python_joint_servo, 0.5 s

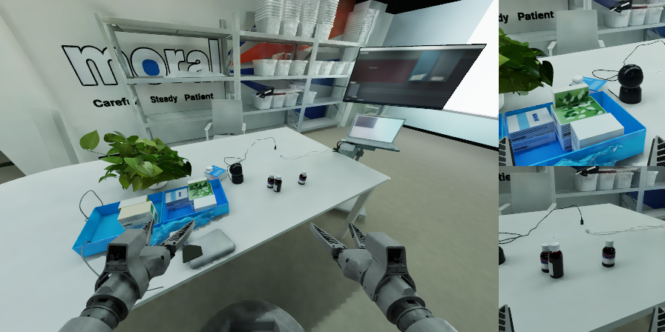R joints -127 3 8 -163 5 -16 6, 351 -252 219, 94 2 -34, 1 -100 -1, 119. L joints 127 -3 -9 -164 -4 16 -6, 354 265 232, 95 1 -33, 0 -100 -3, 119. Base. Camera 49 24 657, 83 -1 -55, 0 -100 1
right.servo_j([-2.219, 0.059, 0.132, -2.840, 0.090, -0.272, 0.113])
right.gripper.move(0.119)
left.servo_j([2.212, -0.060, -0.156, -2.859, -0.075, 0.276, -0.102])
left.gripper.move(0.119)
base.move(0.000, 0.000, 0.000)

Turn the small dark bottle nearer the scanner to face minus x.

base.move(0.022, -0.012, 0.033)
